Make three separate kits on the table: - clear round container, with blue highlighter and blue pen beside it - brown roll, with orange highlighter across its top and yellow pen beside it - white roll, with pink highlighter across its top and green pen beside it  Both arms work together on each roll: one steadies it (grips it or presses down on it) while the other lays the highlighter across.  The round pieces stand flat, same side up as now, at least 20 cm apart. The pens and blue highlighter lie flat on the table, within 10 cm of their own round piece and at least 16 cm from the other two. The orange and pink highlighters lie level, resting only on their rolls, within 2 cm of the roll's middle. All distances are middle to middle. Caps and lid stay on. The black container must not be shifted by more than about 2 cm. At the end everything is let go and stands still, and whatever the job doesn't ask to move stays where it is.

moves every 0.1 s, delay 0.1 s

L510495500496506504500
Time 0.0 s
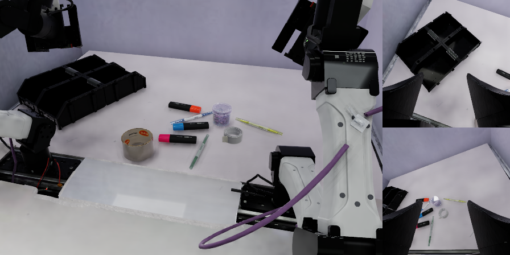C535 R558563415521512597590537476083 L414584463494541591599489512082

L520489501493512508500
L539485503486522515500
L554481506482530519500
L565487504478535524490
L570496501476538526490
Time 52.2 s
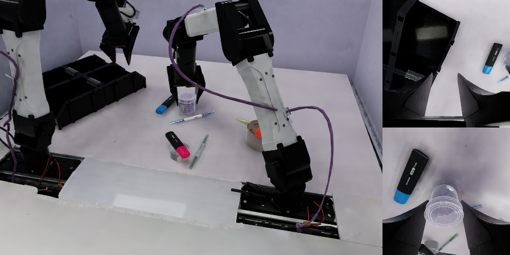C535 R495637481498596529599497516057 L444611499511590542597499477047

R498501500500500501520
R498501500501500501520
R498501500501500501519
hold
R498480500501500502500
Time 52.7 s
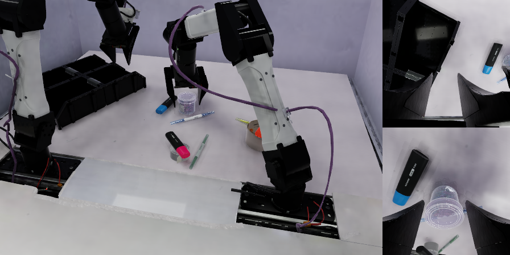C535 R495638481498596529599498516076 L444611499511590542597499477047

R497461502503500503500
R504435502503502503500
R509412503504504503500
R532409493503508502488
R554416479500512501488
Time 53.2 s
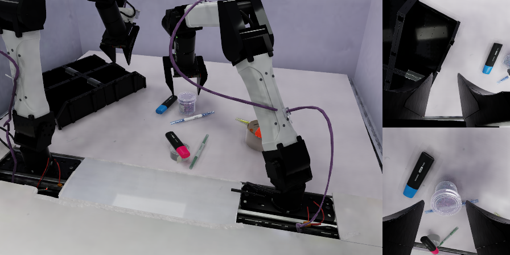C535 R494627483496595531599499516074 L444611499511590542597499477047

R580439472499515500480
R592457475501516501487
R594478474500516501489
R588487477501514503500
R582490483504511503500
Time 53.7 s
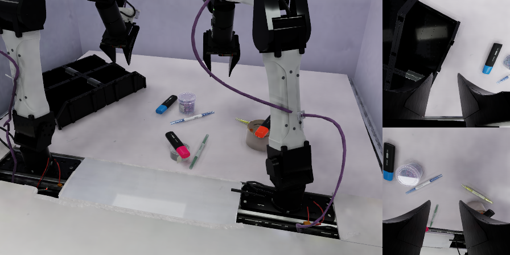C535 R524609476503595531600498495051 L444611499511590542597499477047

R578490486506509503500
R561488491506505502500
R545487495506501502500
R523488498506497502500
R511491498504495502500
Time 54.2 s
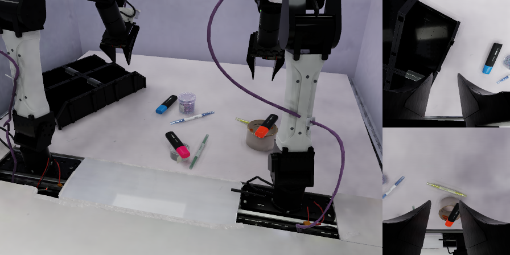C535 R553609471508594532598499479051 L444611499511590542597499477047

R503496499502496501500
R501500501500498500500
hold
hold
hold
R502500500
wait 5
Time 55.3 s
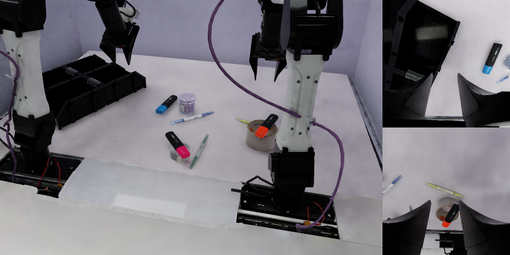C535 R553610471507595532598499482051 L444611499511590542597499477047

hold
hold
hold
hold
hold
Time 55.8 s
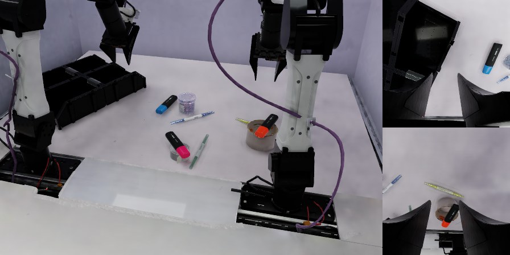C535 R554610471507595532598499482051 L444611499511590542597499477047

hold
hold
hold
hold
hold
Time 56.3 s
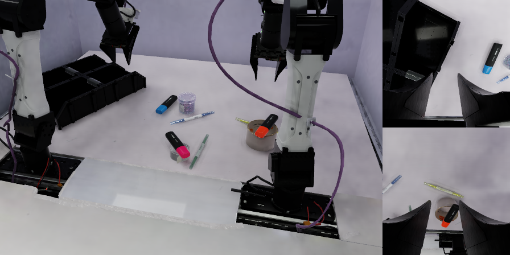C535 R554610471507595532598499482051 L444611499511590542597499477047

done
